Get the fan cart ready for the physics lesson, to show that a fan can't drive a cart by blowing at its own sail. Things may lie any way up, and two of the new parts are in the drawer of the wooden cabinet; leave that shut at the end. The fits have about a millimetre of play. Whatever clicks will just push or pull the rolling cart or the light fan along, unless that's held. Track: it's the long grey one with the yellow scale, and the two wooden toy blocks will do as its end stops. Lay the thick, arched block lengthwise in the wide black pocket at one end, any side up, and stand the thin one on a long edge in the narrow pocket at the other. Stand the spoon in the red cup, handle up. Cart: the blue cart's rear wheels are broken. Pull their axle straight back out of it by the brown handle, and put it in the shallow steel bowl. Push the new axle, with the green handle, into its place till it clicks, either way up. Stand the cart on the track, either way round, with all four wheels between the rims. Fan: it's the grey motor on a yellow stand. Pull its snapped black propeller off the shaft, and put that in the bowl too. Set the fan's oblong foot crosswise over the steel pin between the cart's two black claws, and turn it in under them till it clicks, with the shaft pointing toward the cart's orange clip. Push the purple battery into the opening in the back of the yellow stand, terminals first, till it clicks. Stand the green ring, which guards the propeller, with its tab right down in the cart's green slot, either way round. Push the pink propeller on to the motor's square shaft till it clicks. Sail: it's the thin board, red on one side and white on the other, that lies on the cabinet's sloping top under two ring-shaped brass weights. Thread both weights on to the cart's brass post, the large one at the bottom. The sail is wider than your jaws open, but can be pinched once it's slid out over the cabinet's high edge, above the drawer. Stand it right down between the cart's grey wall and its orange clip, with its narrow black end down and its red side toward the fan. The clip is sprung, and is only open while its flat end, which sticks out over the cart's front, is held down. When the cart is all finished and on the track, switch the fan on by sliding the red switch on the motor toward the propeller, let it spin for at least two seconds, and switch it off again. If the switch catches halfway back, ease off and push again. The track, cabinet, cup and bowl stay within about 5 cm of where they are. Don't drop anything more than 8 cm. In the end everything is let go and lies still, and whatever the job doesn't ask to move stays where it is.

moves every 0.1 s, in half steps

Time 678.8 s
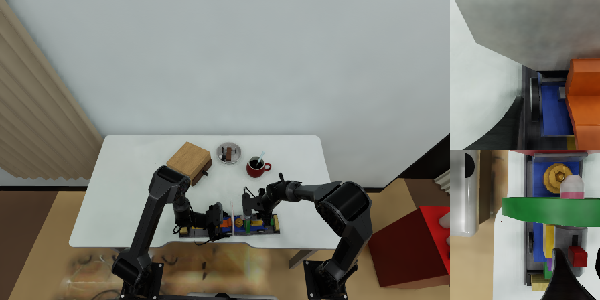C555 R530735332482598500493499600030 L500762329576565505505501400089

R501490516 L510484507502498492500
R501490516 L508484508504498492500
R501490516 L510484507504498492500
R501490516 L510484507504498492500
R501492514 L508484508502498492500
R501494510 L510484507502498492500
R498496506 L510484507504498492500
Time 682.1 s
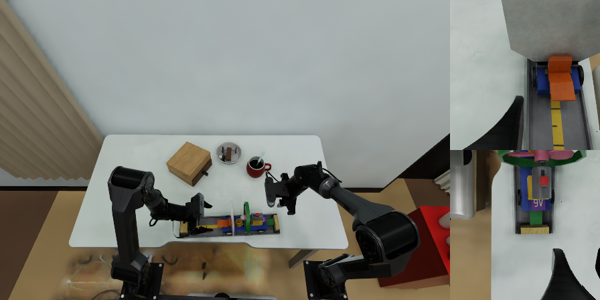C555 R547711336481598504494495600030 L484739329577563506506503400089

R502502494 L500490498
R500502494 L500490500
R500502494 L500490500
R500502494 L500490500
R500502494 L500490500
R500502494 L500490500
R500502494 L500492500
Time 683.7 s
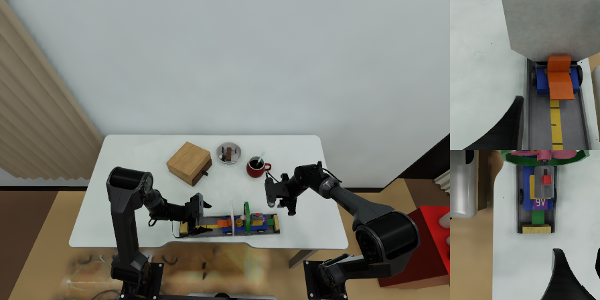C555 R547711335481598503494496600030 L483738329577563507506503400089

L504496500
hold
hold
hold
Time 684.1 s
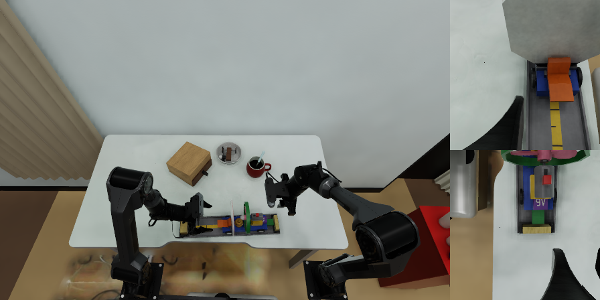C555 R547711335481598502494496600030 L484738329578562507506503400089

hold
hold
hold
hold
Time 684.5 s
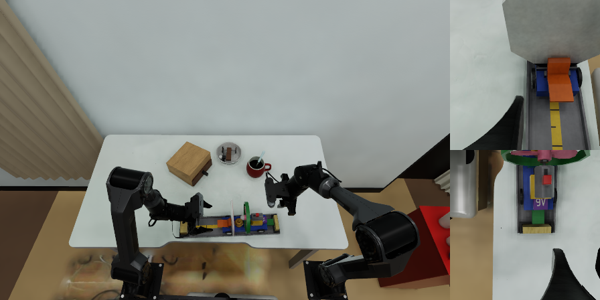C555 R547711335481598502494496600030 L484738329578562507506503400089

hold
hold
hold
hold
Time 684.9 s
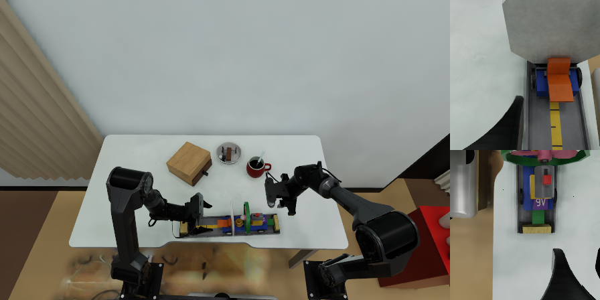C555 R547711335481598502494496600030 L484738329578562507506503400089

hold
hold
hold
hold
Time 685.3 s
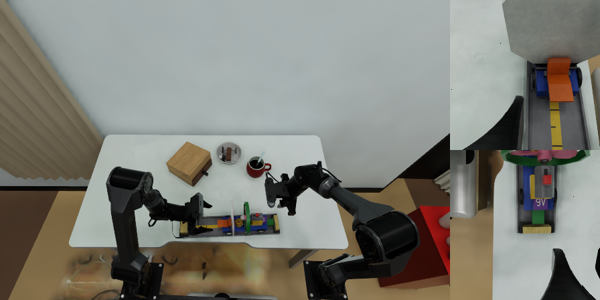C555 R547711335481598502494496600030 L484738329578562507506503400089

done
